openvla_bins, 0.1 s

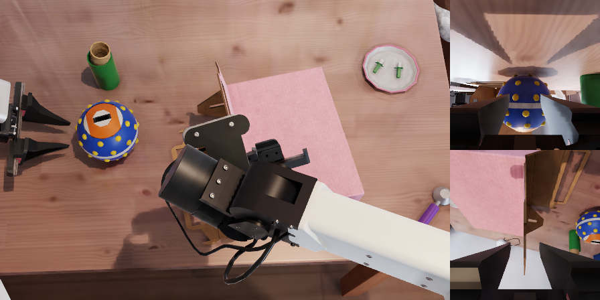R 20 12 721, 0 -30 95, -96 28 9, 38. L -282 -27 921, 88 13 45, -7 -92 40, 41. Camera 885, 0 -39 -92

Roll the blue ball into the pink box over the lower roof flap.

130 131 137 128 128 128 115 128 128 128 128 128 128 121
